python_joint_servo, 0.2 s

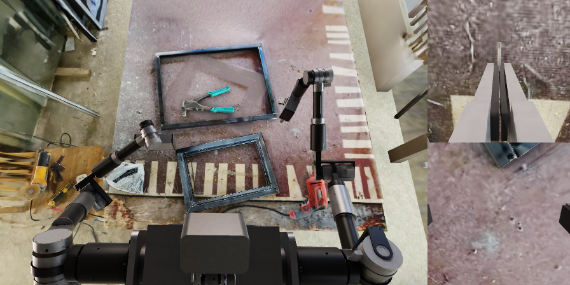R joints 148 -82 -100 -64 15 120 -58, 596 -323 98, 0 0 -100, 90 -44 0, 82. L joints -115 -78 143 -113 -30 116 -65, 420 239 38, -1 0 -100, 5 -100 0, 0. Camera 75 8 1193, 32 -1 -95, 2 -100 1
right.servo_j([2.591, -1.424, -1.753, -1.110, 0.267, 2.101, -1.006])
right.gripper.move(0.082)
left.servo_j([-2.003, -1.363, 2.491, -1.966, -0.530, 2.032, -1.139])
left.gripper.move(0.000)

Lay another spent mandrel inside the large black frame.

left.servo_j([-2.033, -1.378, 2.475, -1.956, -0.549, 2.049, -1.136])
